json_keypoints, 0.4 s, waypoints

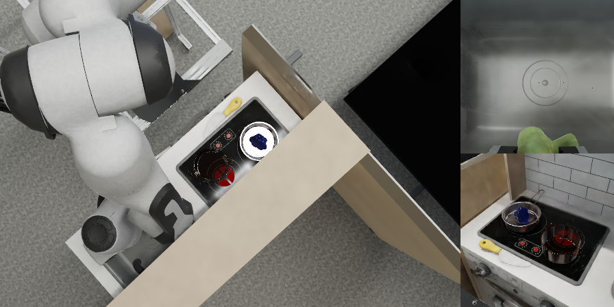R 346 -278 40, 6 -2 -100, 0 -100 2, 24. Camera 418 -10 1217, -4 2 -100, 67 74 -1
{"arm": {"points": [338.5, -276.5, 159.9, 345.9, -256.2, 39.8, 345.8, -300.6, 40.5]}}

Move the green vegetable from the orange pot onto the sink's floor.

{"arm": {"points": [353.2, -284.1, 112.6, 360.6, -264.7, -7.3, 360.3, -304.4, -7.1]}}
